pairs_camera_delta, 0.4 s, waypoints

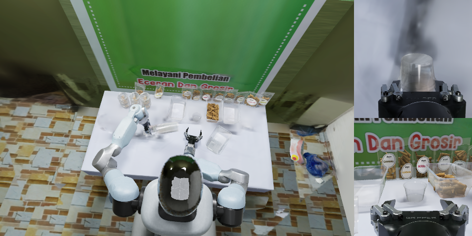R 133 79 1563, 23 -71 67, 97 22 -10, 92. L -198 91 1556, 18 43 89, -16 -87 46, 66. Camera 1477, 2 -47 -88

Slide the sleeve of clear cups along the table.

R: position x=+0 y=+0 z=+0 rotation rx=+0.0 ry=+0.0 rz=-0.1 grip=+1 | L: position x=+6 y=+1 z=-32 rotation rx=+10.2 ry=-1.2 rz=+13.9 grip=-4
